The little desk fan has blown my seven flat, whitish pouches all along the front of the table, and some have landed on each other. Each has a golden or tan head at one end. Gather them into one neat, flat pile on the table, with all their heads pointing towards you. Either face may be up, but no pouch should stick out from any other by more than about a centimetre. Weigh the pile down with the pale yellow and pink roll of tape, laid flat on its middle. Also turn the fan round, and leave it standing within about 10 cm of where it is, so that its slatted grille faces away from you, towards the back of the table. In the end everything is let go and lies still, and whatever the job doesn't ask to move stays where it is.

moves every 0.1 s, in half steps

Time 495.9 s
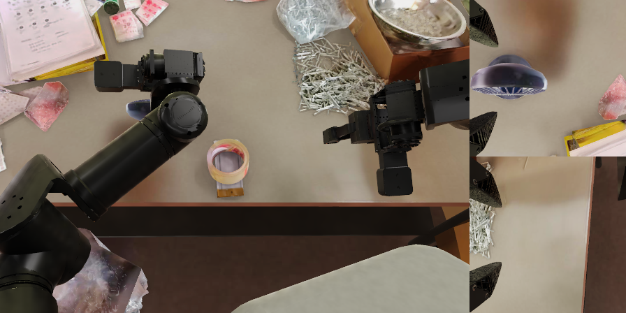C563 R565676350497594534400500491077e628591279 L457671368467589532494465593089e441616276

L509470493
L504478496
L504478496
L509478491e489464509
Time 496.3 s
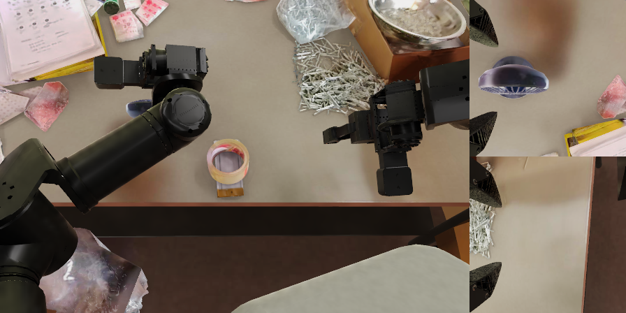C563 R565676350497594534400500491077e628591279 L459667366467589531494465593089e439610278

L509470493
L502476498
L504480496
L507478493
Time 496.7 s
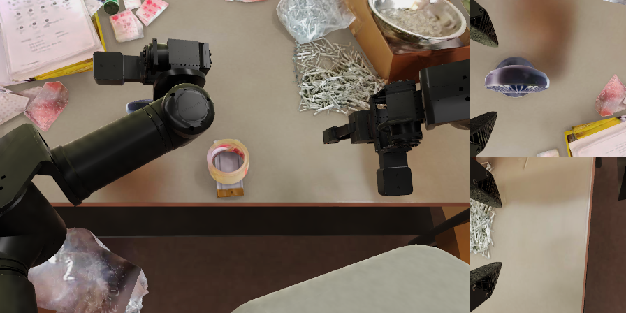C563 R565676350497594534400500491077e628591279 L460663365467589532495465593089e438605280

L509472493
L504484496
L500494500
hold
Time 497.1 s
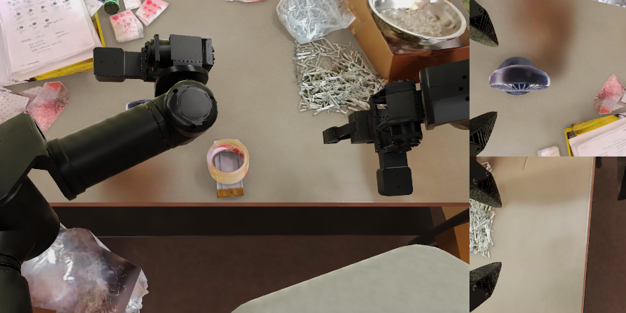C563 R565676350497594534400500491077e628591279 L461660365466589532495464593089e438601281

hold
hold
hold
hold
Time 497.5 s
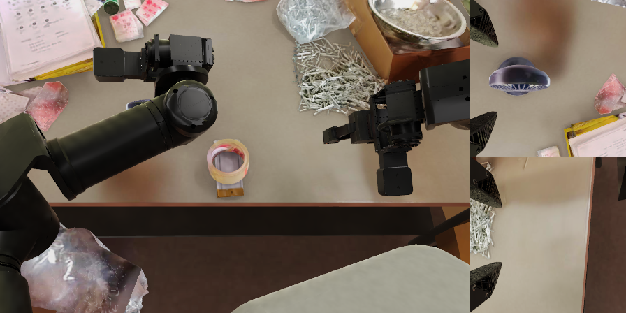C563 R565676350497594534400500491077e628591279 L461660365466589532495464593089e438601280

hold
hold
hold
hold
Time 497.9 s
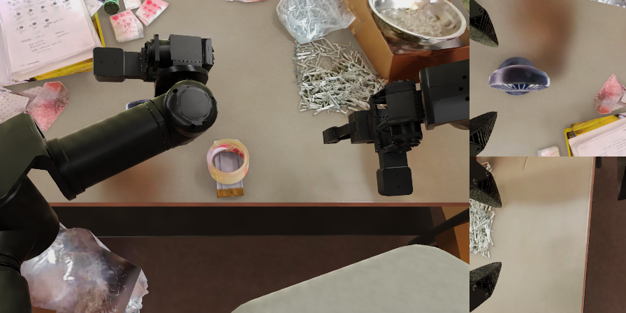C563 R565676350497594534400500491077e628591279 L461660365466589532495464593089e438601280

hold
hold
hold
hold
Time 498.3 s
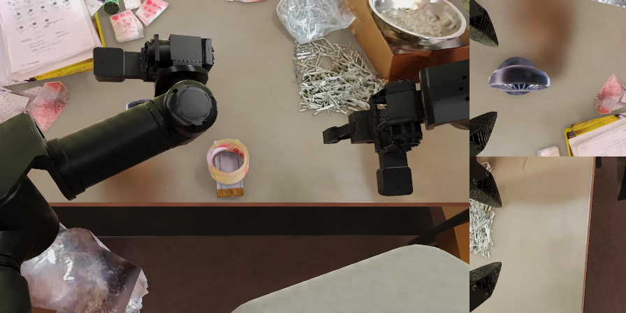C563 R565676350497594534400500491077e628591279 L461660365466589532495464593089e438601280

done
